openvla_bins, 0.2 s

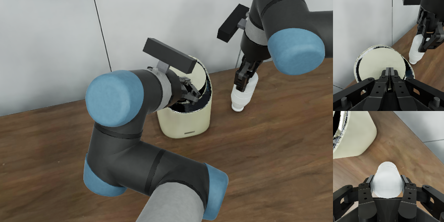R 192 -79 806, -1 52 86, 56 -71 43, 46. L 37 -61 729, 40 -15 91, 83 48 -28, 1. Camera 780, 0 -52 -86

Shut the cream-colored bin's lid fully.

128 128 129 128 128 128 17 128 129 129 128 128 128 1
